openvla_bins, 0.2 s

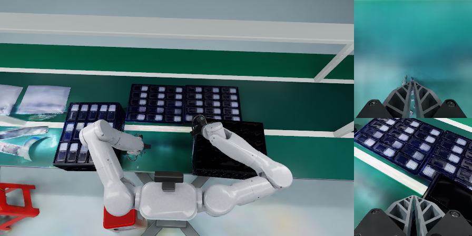R 114 49 1169, -28 -11 95, 89 -40 21, 0. L -239 205 1384, 0 17 98, 100 5 -1, 2. Camera 1338, 1 -46 -89

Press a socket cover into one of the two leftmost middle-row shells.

128 128 128 128 128 128 0 128 127 127 128 128 128 0
